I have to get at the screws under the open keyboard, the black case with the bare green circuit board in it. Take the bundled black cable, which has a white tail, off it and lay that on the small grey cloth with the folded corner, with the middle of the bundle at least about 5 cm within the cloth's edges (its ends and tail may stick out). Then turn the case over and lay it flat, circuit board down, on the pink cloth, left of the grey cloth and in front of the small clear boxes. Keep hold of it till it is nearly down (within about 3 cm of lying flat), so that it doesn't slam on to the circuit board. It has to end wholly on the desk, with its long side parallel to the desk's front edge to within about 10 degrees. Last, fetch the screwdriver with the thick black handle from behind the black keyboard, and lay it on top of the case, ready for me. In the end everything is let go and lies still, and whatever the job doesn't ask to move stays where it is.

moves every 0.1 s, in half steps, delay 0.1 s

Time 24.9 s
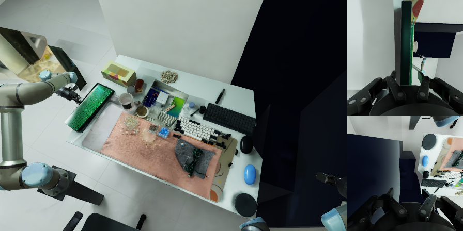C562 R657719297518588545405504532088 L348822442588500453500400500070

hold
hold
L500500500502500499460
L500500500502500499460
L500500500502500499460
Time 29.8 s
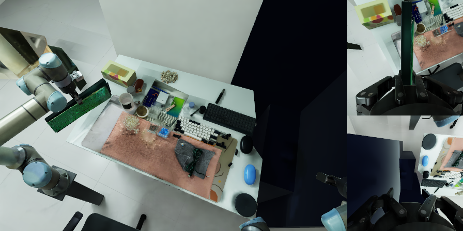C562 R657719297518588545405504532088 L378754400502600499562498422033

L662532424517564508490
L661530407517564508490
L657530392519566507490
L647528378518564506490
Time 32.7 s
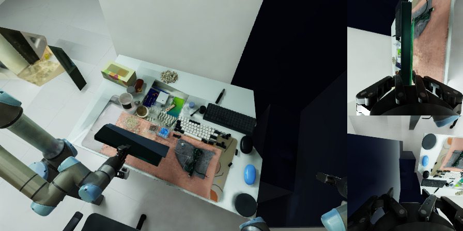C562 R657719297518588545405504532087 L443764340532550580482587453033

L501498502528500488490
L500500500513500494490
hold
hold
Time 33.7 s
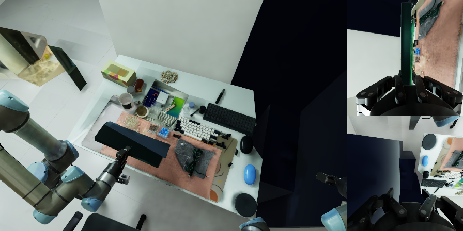C562 R657719297518588545405504532087 L443767339534537586486593465033

L497616457518494497490
L489628459523494494490
L477632467527496493490
L469626477528500490490
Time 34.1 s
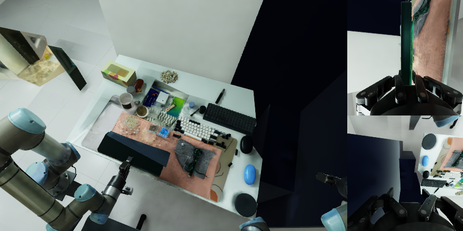C562 R657719297518588545405504532087 L443788331532526591489597476033

L461614488528504488490
L462596496526506487490
L463576502524506487490
L471554506518506491490
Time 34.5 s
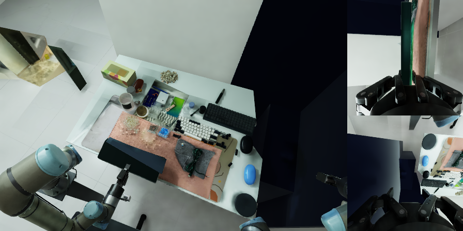C562 R657719297518588545405504532087 L436808329535508593497600493033

L479532506513504494490
L489514505506502498490
L497502503
hold
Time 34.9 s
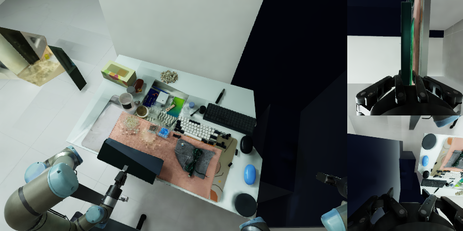C562 R657719297518588545405504532087 L433814329537500593500600500033

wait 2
L499504502
L499510502
L501514502
L500512500
L500510500
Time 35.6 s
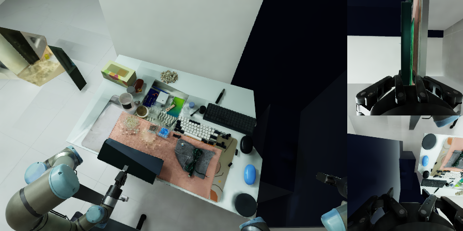C562 R657719297518588545405504532087 L433815330537500593500600500033

L500510500
L500510500
L500510500
L500508500
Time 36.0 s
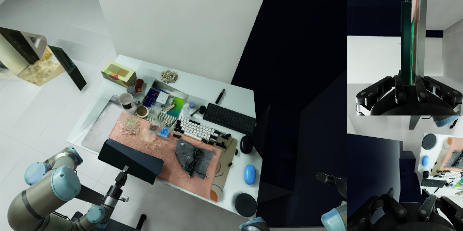C562 R657719297518588545405504532087 L433817330537500593500600500033

L500508500
L500506500
L500506500
L500506500
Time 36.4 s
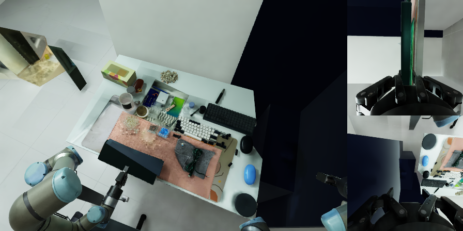C562 R657719297518588545405504532087 L433818330537500593500600500033

L500506500
L500506500
L500506500
L500508500
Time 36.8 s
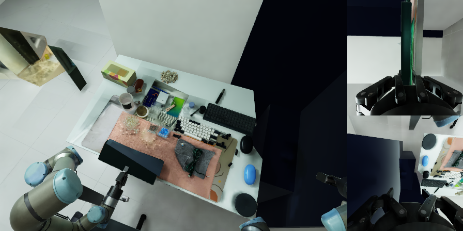C562 R657719297518588545405504532087 L433819330537500593500600500033

L501508502
L501508502
L501504502
hold
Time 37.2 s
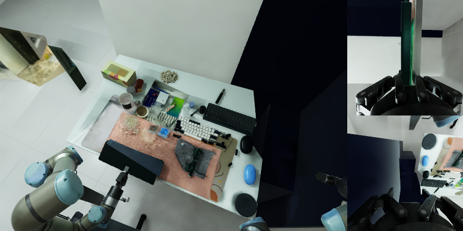C562 R657719297518588545405504532087 L434820330537500593500600500033

hold
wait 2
L500500500500498500527
L499500498500498500527
L499500498500500500527
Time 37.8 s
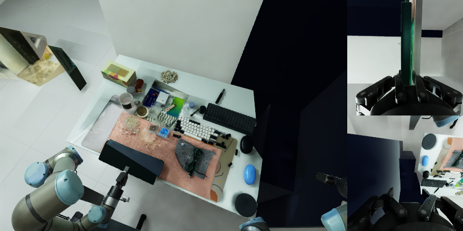C562 R657719297518588545405504532087 L434820330537500593500600500040

L498500499500500500520
L496500486500500500508
L493500475
L491500467
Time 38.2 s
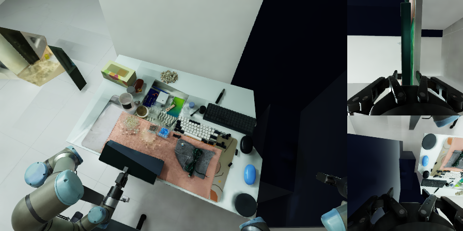C562 R657719297518588545405504532087 L433820328537500593500600500060

L489498468
L491498467
L491498467
L491498467
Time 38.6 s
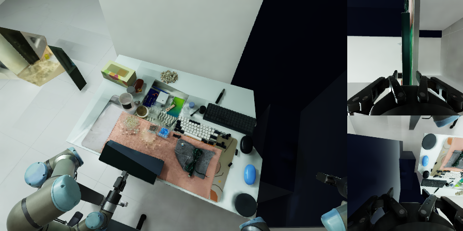C562 R657719297518588545405504532087 L431820322537500593500600500060

L489498468
L494500479
L497500490518500543500
L499500498533500584500
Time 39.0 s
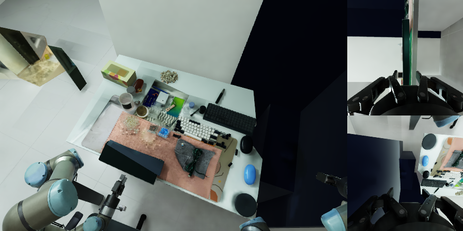C562 R657719297518588545405504532087 L430819318537500593495600502060

L499500498546500616500
L499500498545500614500
L500500500545500614500
L500500500545500614500
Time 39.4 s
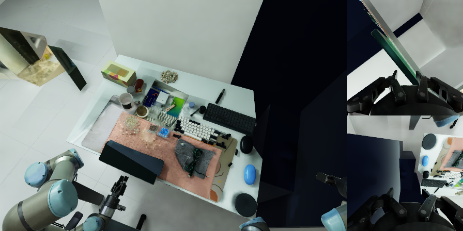C562 R657719297518588545405504532087 L430820318537500593431567527060

L500500500545500614500
L502498499545502614500
L505498509528502573500
L510498520512500530500
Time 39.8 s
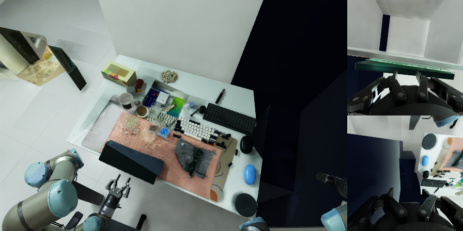C562 R657719297518588545405504532087 L430820318537500593407499537060

L512500530
L515500531
L512500530
L512500530
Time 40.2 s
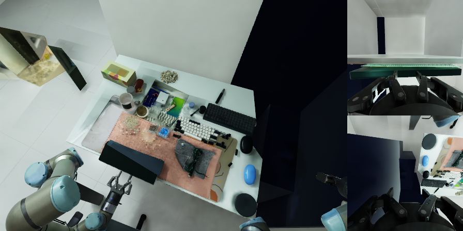C562 R657719297518588545405504532087 L432819323537499593407500537060

L511500532
L512500528
L512500528
L512500528
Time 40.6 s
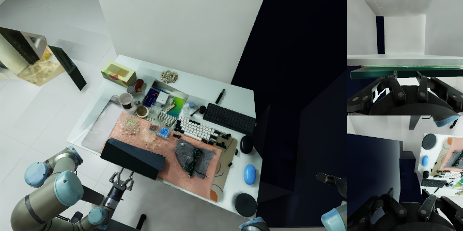C562 R657719297518588545405504532087 L434820329537499593407500537060

L513500532
L512498530
L512498530
L512498530
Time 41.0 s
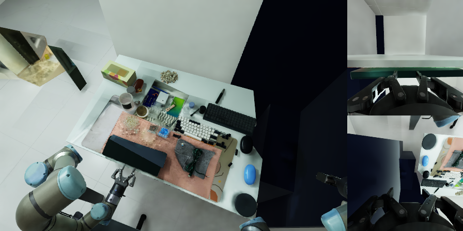C562 R657719297518588545405504532087 L436820334537499593407500537060

L513500532
L512500528
L494462487
L478426448
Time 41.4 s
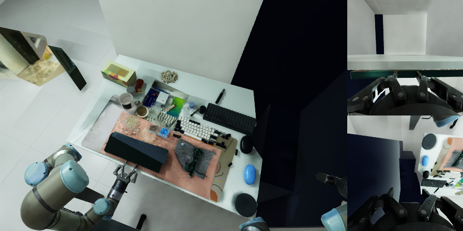C562 R657719297518588545405504532087 L438819339537499593407499537060

L468396420
L469398421
L469396421
L468398420
